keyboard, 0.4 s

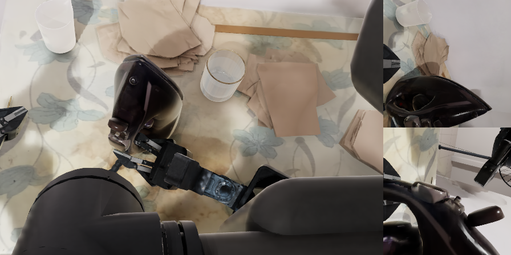R -11 698 254, -87 25 43, 35 -32 88, 24. L -183 601 258, 62 32 72, 75 3 -66, 0. Camera 782, 15 91 39, 99 -16 0

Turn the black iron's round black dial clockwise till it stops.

R> d4 s3 q6 x24 L> d33 f24 w5 i7 e11 l3
